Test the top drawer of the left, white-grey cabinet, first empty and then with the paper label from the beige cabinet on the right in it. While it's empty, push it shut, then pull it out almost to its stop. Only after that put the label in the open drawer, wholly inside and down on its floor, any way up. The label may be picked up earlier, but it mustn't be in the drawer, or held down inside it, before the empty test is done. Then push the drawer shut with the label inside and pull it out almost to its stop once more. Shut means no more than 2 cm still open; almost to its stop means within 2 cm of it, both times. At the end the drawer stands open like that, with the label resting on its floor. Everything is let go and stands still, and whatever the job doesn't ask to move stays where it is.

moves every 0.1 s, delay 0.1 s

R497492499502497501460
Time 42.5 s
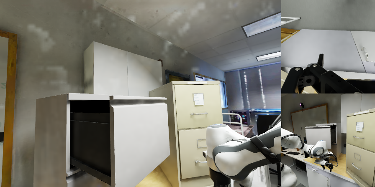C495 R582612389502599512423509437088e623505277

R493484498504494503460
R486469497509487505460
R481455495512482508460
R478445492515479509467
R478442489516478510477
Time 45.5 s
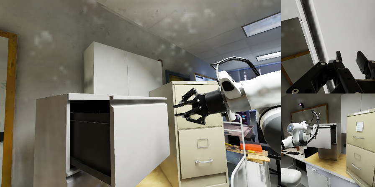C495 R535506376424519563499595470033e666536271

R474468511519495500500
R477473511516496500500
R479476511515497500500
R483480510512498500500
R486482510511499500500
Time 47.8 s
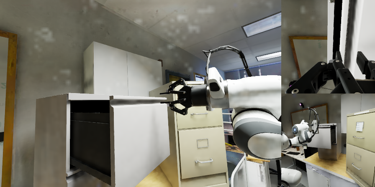C495 R522493378419500559499600499033e656522278

R501496505
R500498503
hold
hold
hold
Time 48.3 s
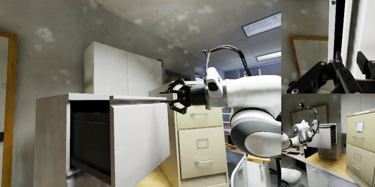C495 R523492379420500559500600500033e655521278

hold
R497499501
R492498502
R487499504
R483499506
R480499508
R480498509
R480498510
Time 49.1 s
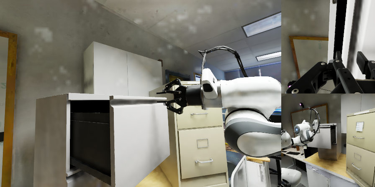C495 R519492381419499559500600502033e651518279

R480498511
R480497511
R481497510497500502500
R481497510497500502500
R481497510497500502500
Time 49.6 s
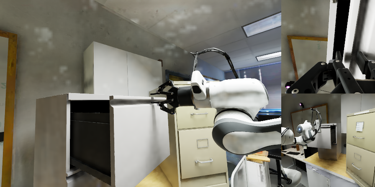C495 R513492386419499559501600503033e644512283

R479500511496500502500
R476503512496500501500
R472503515496500501500
R468503518496500501500
R462503522496500501466
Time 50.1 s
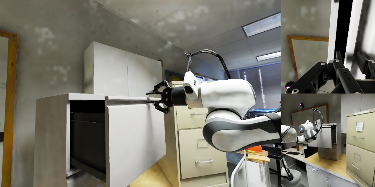C495 R508492390419499559501600504033e638508286

R456503525496500501466
R452503529496500501470
R448501530496500502479
R453498526497500502483
R452499527497500502484
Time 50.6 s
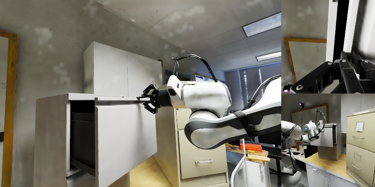C495 R497493399419500559502600502016e626503294

R451499527497500502484
R450499527497500502490
R448499528497499502490
R446499529498499502490
R446499529
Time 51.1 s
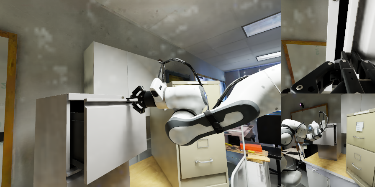C495 R483493409420500560501600502016e611500303

R445499529
R447499528
R455499521
R459499518
R463499515
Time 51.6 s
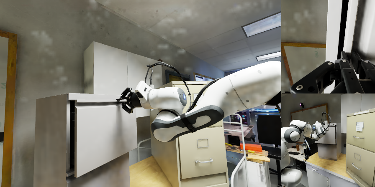C495 R469493420420500560501600502016e596502313

R467499512
R474499507
R476499505
R478499503
R479500502
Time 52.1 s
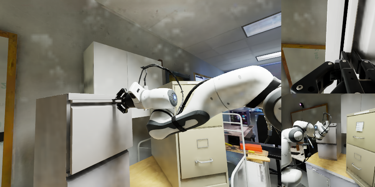C495 R463493425420500560501600502016e588504318

R481500501
R481500501
R481500501
R482500500
R483500499
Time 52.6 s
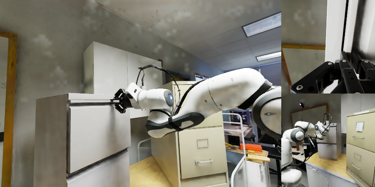C495 R460493427420499560501600502016e584505320

R484500498
R486500497
R488500496
R489500495
R489500494
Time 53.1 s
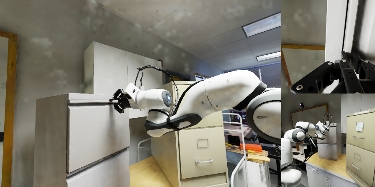C495 R458493428420499560501600502016e582506321

R490500494
R490500494
R490500494
R490500494
R490500494
R490500494
R491500493
R492500493
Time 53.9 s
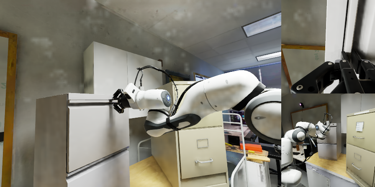C495 R457493429420499560500600502016e582507322

R492500493
R492500493
R499500491
R505500489
R516500482
R526500475
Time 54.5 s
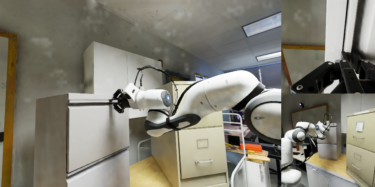C495 R457493429420499560500600501016e582506321

R541500464
R555500454
R570500444
R581500437
R588500432
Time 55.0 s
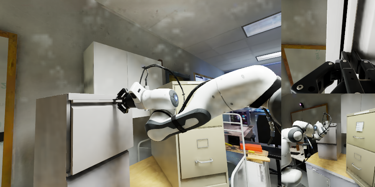C495 R466493422420499560500600501015e592503315

R592500430
R593500430
R593500431
R592500432
R591500433
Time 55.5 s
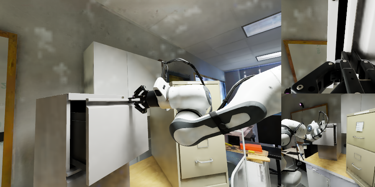C495 R490493404419500559500600500015e618502299

R591500434
R591500435
R585499440
R579499445
R568499453
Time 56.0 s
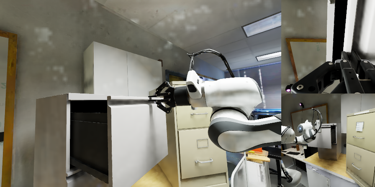C495 R513493386420502560501600499014e644513282

R560499460
R549499468
R542499473
R534499479
R529499483
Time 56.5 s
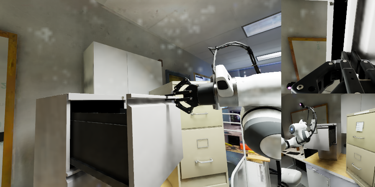C495 R528493375421502561501600499014e661528275

R524499487
R520499490
R517499492501498502514
R515499494501498502514e518521508
R514499494501498502514e518520508
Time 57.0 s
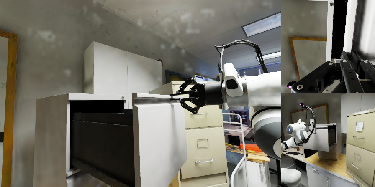C495 R531492372421501561501600500018e665533273

R512502495499498502507
R507507496497497501500
R505509497496497501500
R504510498496498500500
R504510499496498500500
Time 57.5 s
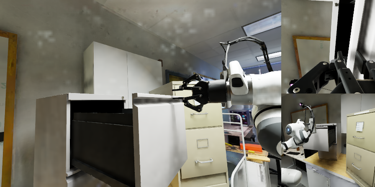C495 R534490371420498560500600503028e667535274

R504510499497498500500
R504510499497498500500
R504510499497498500500
R510510495496498500505
R515510491496498500505
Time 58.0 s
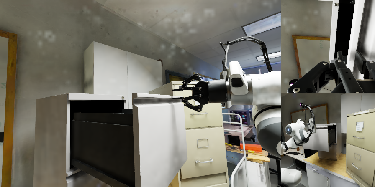C495 R534490371420498560500600503029e667535274

R526510491494500505500e519534493
R534510492491502510500
R539514500487504515540
R542519508484506519540
R540520515483507521540
